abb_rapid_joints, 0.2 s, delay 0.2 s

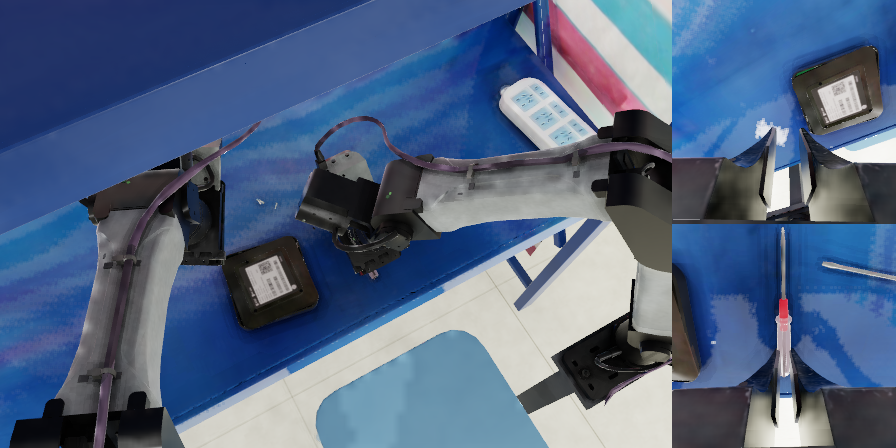R joints 47 112 74 -38 16 45, 280 -46 16, 36 -1 -93, 0 -100 1, 9. L joints -23 105 86 -52 2 6, 352 156 107, 29 -16 -94, -49 -87 0, 23. Camera 14 144 841, 37 -20 -91, -47 -88 0
T_ROB_R: MoveAbsJ [46.7,111.6,74.0,-38.2,15.7,44.5], vmax, fine, tool0;
T_ROB_R: g_MoveTo 9.2;
T_ROB_L: MoveAbsJ [-23.4,104.5,85.8,-52.0,2.1,6.0], vmax, fine, tool0;
T_ROB_L: g_MoveTo 22.9;

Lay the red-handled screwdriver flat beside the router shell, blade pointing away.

T_ROB_R: MoveAbsJ [46.7,111.7,74.2,-38.2,15.9,44.6], vmax, fine, tool0;
T_ROB_R: g_MoveTo 24.2;
T_ROB_L: g_MoveTo 23.7;
